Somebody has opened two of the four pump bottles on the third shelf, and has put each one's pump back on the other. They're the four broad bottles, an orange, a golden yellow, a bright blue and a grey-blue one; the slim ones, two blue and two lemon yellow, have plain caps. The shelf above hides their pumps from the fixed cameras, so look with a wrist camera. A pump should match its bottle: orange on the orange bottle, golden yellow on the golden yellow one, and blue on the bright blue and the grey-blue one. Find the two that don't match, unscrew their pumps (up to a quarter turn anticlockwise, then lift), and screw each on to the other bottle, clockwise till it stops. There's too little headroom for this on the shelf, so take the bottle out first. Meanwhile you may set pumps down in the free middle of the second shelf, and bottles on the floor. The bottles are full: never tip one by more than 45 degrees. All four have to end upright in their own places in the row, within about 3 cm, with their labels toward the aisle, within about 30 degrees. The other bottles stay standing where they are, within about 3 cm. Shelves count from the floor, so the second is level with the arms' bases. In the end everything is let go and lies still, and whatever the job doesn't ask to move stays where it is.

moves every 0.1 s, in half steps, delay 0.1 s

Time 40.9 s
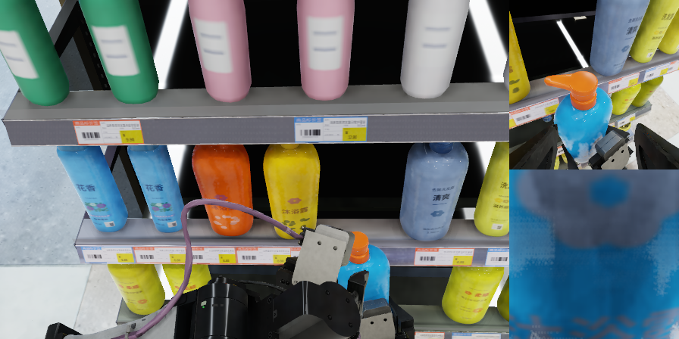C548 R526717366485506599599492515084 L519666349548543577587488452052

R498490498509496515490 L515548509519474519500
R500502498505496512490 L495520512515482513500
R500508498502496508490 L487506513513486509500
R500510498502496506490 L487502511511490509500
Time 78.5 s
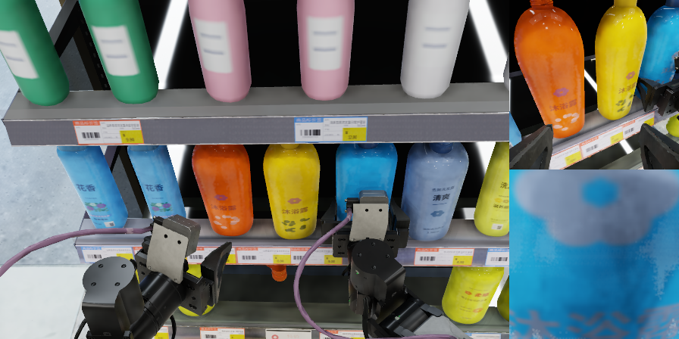C548 R530689399508500600600499492084 L471663364549518585587500451059

R500506500
R500506500
R500506500
R500506500
R504506500498500500514 L499508508502496500530
R508506499498500500506 L497516516504492500530
R510506499498500500506 L494538534508482498517
R514506499 L487556551512468495500
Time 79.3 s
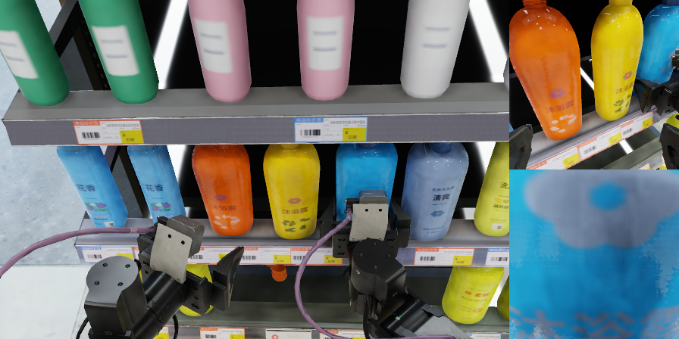C548 R530689399506500600600499494089 L472665365550518585586501449088

R517508491 L482564559518454493500
R519510485496508498500 L474558568523440491500
R521512459496512498500 L464546568529430486500
R520512439496516498500 L458536567531424484500
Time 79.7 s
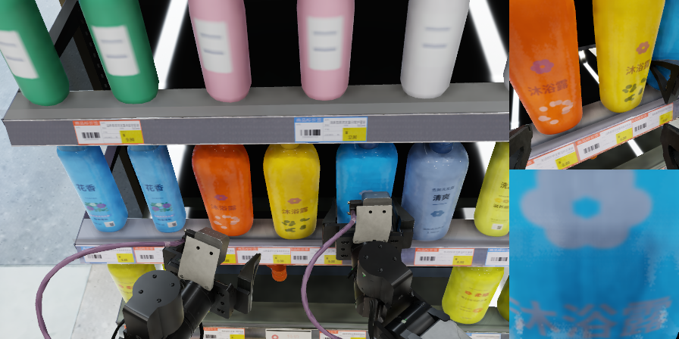C548 R530689397503500600600499497089 L477682373539516591591505460088

R517520413496518500500 L454516567529430482500
R512528401496520498500 L456500567527438480500
R494562408490520497500 L462486561521456481500
R481590421486520495500 L471484548515472485500
